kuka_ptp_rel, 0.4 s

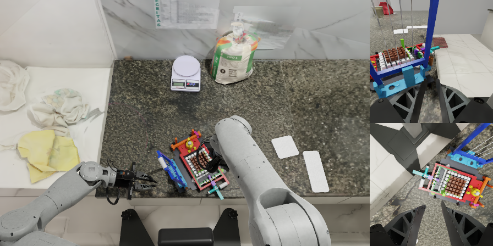R joints 81 -94 -79 -114 66 -29 47, 341 -132 297, 5 -2 -100, 68 74 2, 28. L joints 21 -21 17 -95 -57 -22 -51, 330 110 112, -3 -92 -38, -100 4 0, 18. Camera 8 12 1236, 47 -2 -88, -2 -100 2

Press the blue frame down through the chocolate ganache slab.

R: PTP_REL {A1 1.52, A2 -0.31, A3 7.43, A4 1.37, A5 -8.51, A6 -5.53, A7 -4.09}
R: GRIP(28.6)
L: GRIP(18.9)
